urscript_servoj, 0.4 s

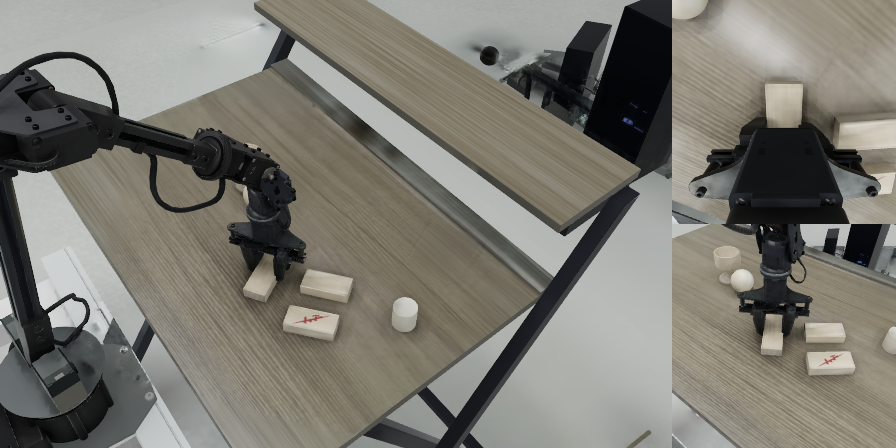R joints 7 9 32 -1 48 -27, 273 38 16, 0 0 -100, 57 -82 0, 29. Camera 28 -466 657, 40 57 -72, 82 -57 0
servoj([0.1304, 0.1567, 0.5667, -0.0158, 0.8385, -0.4643])
rq_move(122)

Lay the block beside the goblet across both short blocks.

servoj([0.0722, 0.1027, 0.5218, -0.0030, 0.9223, -0.5363])
rq_move(255)
